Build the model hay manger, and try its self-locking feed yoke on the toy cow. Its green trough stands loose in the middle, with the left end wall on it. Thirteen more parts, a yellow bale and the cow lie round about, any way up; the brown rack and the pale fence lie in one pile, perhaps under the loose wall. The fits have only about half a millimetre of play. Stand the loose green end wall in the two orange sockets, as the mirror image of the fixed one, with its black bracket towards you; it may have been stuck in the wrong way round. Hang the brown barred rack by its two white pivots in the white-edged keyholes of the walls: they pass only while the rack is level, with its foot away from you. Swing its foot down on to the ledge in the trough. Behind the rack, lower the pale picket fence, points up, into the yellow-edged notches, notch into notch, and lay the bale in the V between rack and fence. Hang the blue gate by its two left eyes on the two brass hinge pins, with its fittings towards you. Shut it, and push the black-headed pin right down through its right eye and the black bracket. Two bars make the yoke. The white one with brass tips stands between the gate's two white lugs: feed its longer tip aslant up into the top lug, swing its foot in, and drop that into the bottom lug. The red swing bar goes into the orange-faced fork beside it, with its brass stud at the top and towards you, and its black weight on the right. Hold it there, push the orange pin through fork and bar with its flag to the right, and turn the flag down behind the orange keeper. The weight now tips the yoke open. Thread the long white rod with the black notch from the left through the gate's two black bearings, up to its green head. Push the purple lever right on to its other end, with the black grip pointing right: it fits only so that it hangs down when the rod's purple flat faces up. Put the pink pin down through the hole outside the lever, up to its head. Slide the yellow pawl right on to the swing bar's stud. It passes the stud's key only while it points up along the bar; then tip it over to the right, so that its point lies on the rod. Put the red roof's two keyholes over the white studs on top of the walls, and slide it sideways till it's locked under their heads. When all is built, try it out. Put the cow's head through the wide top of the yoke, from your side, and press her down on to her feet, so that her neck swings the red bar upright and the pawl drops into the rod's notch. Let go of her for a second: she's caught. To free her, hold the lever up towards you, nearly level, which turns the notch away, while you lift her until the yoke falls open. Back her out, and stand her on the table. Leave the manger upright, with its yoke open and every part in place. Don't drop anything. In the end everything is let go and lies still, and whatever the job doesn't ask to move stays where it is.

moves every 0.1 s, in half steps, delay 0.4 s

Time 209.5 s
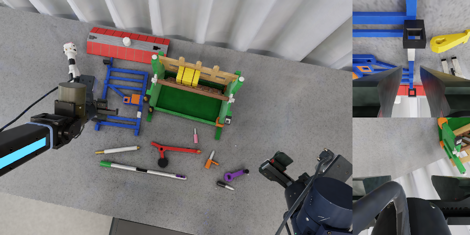C578 R564634248524576561424476560077 L435686302507587549401501512026

R497498484
R492496501
R494494503
R496494503
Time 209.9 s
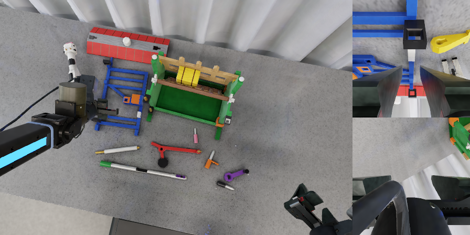C578 R570633233526575561430471565077 L435687302507587548401501512026

R496494503
R496494503
R498496502
hold
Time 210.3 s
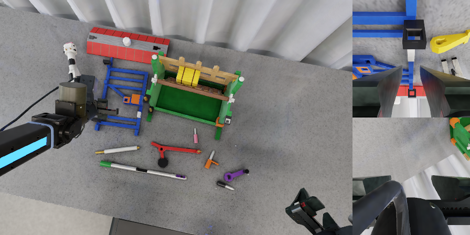C578 R570633233525575561429471564077 L435687302506587549401500512026

hold
L500510502
L501518504
L499524504
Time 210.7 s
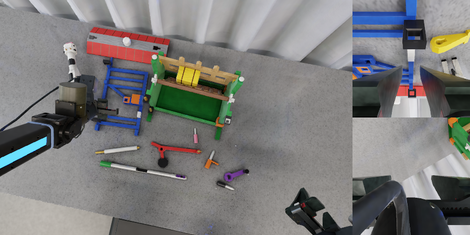C578 R570633233524575562429470564077 L435687302506587549401500512026

L501524508
L501522508
L499522508
L499516506
L499510504
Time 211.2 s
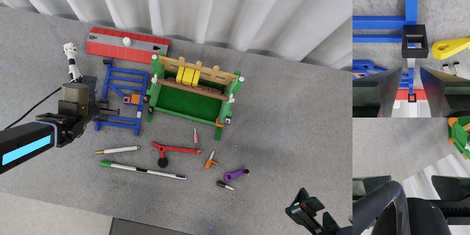C578 R570633233524575562429470564077 L435691303506587548401500512026

L498504502
hold
hold
hold
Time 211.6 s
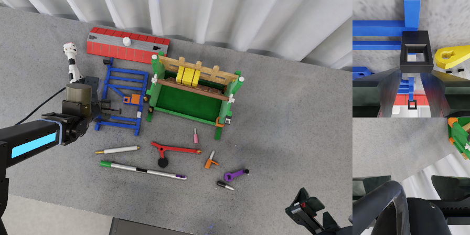C578 R570633234524575562429470564077 L435694304506587548401500512026

L498500498500500500474
L498500500500500500474
L498500498500500500488
L500500498500500500491
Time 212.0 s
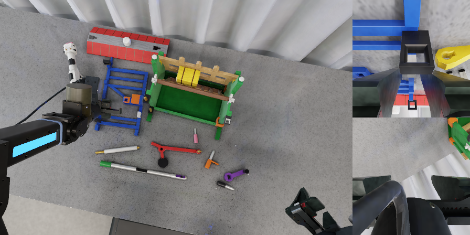C578 R570633234524575562429470564077 L435694304506587549401500512026

L500502498500500500491
L500502498500500500491
L500486500
L500474500
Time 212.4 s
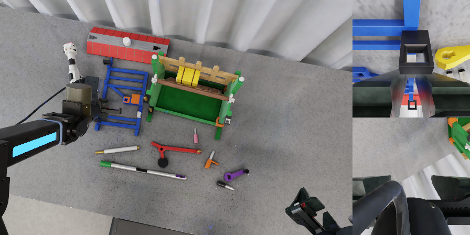C578 R570633234524575562429470564077 L435694304506587549401500512010

L498450500
L501428504
L496404503502498502491
L491390497499496504491
L495380493509500507491
L503376493521506505491
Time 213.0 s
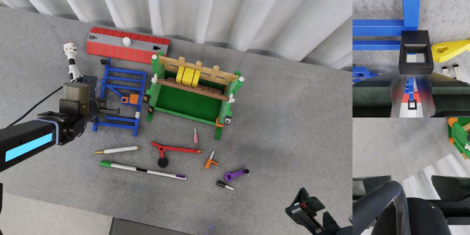C578 R570633234524575562429470564077 L434687304505588548401499511010

L513378492533512503491
L518380489539514504491
L521378490545518505491
L523374490551520504491
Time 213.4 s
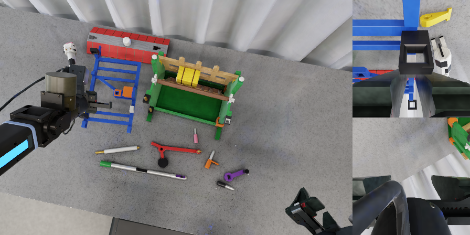C578 R570633234524575562429470564077 L432664302502584554401495512010

L534384486554528507491
L548392484555534511491
L564414485552544518491
L573428488549550524491
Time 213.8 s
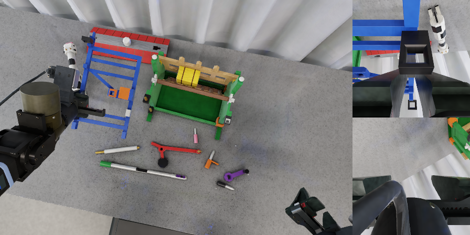C578 R570633234524575562429470564077 L435646298506570571403489520010

L580448491545552529491
L584458492544554533491
L588470493542554533491
L590482491542554535491
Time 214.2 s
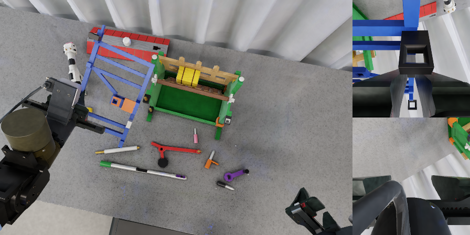C578 R570633234524575562429470564077 L444634294519550585412470538010

L589486485544552533491
L588486483546550533491
L588486481548548532491
L587488477552546530491
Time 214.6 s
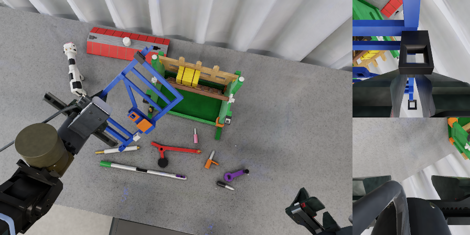C578 R570633234524575562429470564077 L461632292541536584442439555010

L587494475555542527491
L587498475557540525491
L578500481558534521491
L571500488557530515491
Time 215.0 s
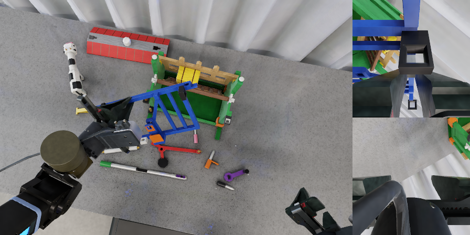C578 R570633234524575562429470564077 L474634289556528578471419550010

L559494498550526508491
L549490502545522505491
L538492508537516502491
L534498510531514501491
